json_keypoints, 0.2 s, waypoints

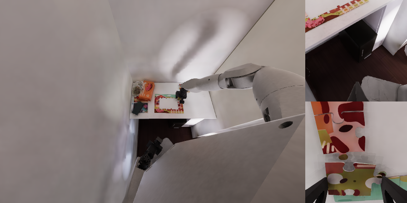R 396 -529 38, 0 -1 -100, 69 72 -1, 61. L 201 -66 181, 20 -75 -63, -97 -25 -1, 0. Base. Head -38 65. Camera 183 7 983, 34 -27 -90, -62 -79 0
{"right": {"points": [396.6, -527.7, 157.9, 367.9, -558.4, 38.3, 424.3, -499.9, 37.4]}, "left": {"points": [176.9, 24.1, 256.7, 190.9, -68.8, 181.4, 210.2, -63.9, 181.5]}, "base": [0.0, 0.0, 0.000], "head": [-0.668, 1.132]}

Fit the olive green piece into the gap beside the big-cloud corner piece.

{"right": {"points": [394.6, -528.6, 151.3, 368.6, -558.3, 31.7, 419.3, -501.2, 30.9]}, "left": {"points": [176.8, 24.1, 256.8, 190.9, -68.9, 181.6, 210.2, -64.0, 181.7]}, "base": [0.0, 0.0, -0.001], "head": [-0.668, 1.130]}
